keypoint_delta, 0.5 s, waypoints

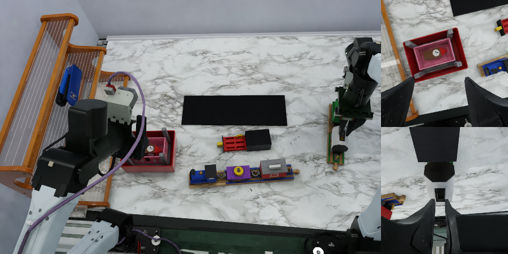R 336 774 410, 0 100 -6, 97 -1 -23, 15. L -221 648 353, 23 66 72, 95 0 -30, 70. Camera 865, -10 86 50, 99 12 0

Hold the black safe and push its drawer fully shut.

R497443499454491499478505514 L544543579527517415613516459
